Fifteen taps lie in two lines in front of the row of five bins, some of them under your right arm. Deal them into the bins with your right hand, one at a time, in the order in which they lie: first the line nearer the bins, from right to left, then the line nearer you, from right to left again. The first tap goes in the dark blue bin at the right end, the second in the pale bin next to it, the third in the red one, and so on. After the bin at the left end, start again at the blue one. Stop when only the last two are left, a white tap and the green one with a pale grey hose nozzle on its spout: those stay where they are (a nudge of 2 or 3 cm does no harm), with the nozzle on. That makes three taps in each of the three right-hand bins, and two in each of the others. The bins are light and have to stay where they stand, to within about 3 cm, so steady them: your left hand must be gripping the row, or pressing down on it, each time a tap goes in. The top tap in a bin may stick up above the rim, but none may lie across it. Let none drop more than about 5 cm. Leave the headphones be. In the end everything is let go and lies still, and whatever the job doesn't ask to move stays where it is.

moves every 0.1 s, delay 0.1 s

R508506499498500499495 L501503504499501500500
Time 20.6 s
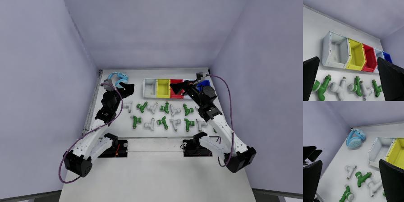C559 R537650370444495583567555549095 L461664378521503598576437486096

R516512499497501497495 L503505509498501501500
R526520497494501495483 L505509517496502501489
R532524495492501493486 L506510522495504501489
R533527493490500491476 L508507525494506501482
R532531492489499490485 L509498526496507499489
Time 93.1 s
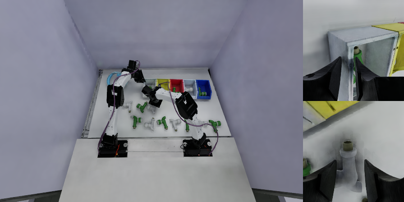C559 R511738380520590538589499455045 L486725437550574545584446497022

R500514503
R500514503
R499513504
R500512503
R500508503
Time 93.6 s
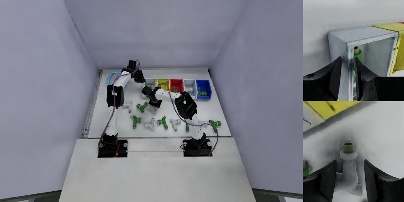C559 R511740380521590537590498456045 L486725437550574545584446497022

R500502502
R500501502
R500501502
R500501502
R500501502
R500501502
R500501502
R500501502
R500501502
hold
R500501502
R500501502500501500465
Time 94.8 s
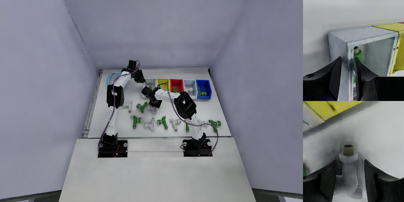C559 R511741380521590537590497457045 L486725437550574545584446497022

R500501502500501500465
R501500500500501500475
R503500499499500499488
R503500498499500499488
R503500499499500499488
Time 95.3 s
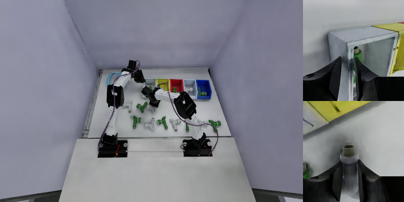C559 R510741381520590538590499457024 L486725437550574545584446497022

R504492499
R505483499
R510475501
R515467504
R523460509499499499490
R527453512
R531448515502496502490
R532444516503495503490
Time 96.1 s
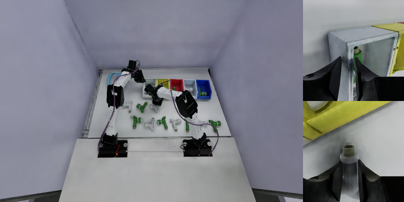C559 R519739384524591534589493456024 L486725437550574545584446497022

R535448514502494503490
R538456511501493501490
R540465508499492499490
R540469507498492499490
R539469508499492500490
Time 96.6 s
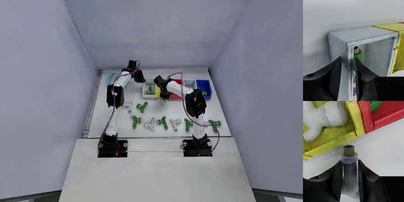C559 R533728392523590536590494458024 L486725437550574545584446497022

R539468509500492500490
R539467509500491501490
R538467511501491501490
R537468512501491501490
R536469512502491501490
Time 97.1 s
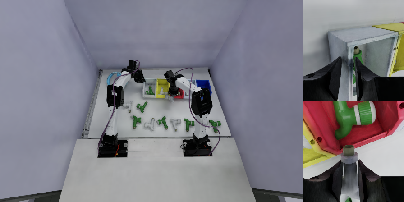C559 R551724397524591533592490462024 L486725437550574545584446497022

R535468514502490501490
R534466516504490501490
R534464519505490502490
R534462522506490502490
R534461524507490502490
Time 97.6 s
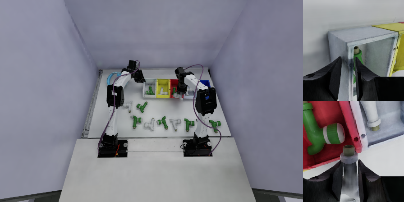C559 R566723401522593530594488469024 L486725437550574545584445497022

R544462526507493498490
R551467525506494496490
R549471525505494497490
R541478522503492497490
R535483519501490498490
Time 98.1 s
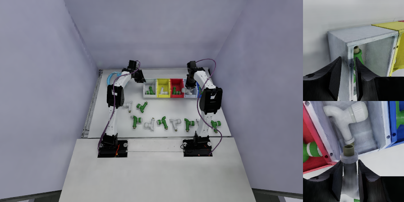C559 R585715410521591535595488472024 L486725437550574545584445498022

R534484518500490499490
R535483518501491500490
R536482519501491500490
R536482518501491500490
R535484518501491500490
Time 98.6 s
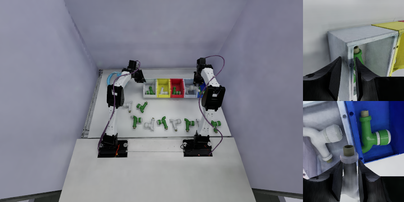C559 R601715417522591535596486477024 L486725437550574545584445498022

R533485517501492500490
R520486510501493501490
R517487509501493501490
R513487508501493501490
R514486511502494501490
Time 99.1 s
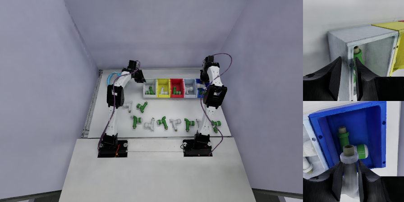C559 R615715422521591534597484482024 L486725437550574545584445498022

R512487509502495501490
R510489505502496501490
R506489504502496501490
R504488505503496501490
R503487507503496501490
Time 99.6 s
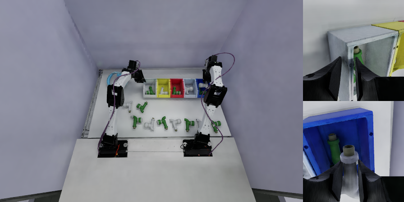C559 R622717425521592534597483484024 L486725437550574545584445498022

R503487507503496501490
R503486506503497501490
R503487505503497501490
R501486503503497501490
R499485503503497502490
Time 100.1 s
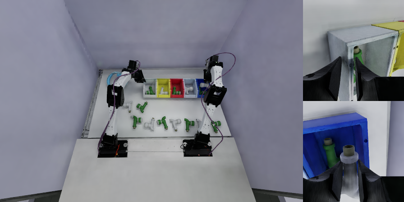C559 R624718426521592534598483486024 L486725437550574545584445498022

R497484503504497502490
R496484504504498502490
R495484503504498501490
R495484503504498501490
R496485503504498501490
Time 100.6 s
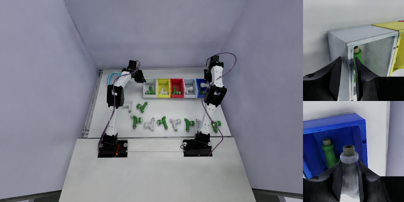C559 R625718426520592534598484486024 L486725437550574545584445498022

R497485502503498500490
R498486502503499500490
R499487501
R499491500
R499494499
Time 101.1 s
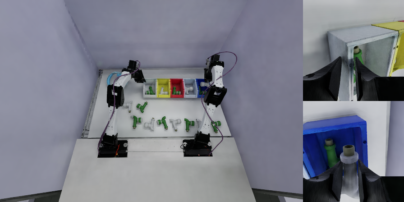C559 R624716427518591536598485488024 L486725437550574545584445498022

R499494499
R499494499
R499494500
R499496500
hold
